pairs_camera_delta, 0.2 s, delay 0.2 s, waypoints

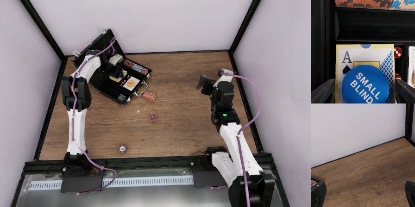R 255 -116 821, 3 -72 69, 96 23 19, 89. L -233 -183 1100, 31 19 93, 84 39 -36, 65. Camera 923, -1 -49 -87

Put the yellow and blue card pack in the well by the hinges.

R: position x=+0 y=+0 z=+0 | L: position x=-2 y=-13 z=+10 rotation rx=+7.3 ry=-0.9 rz=+0.6 grip=-14
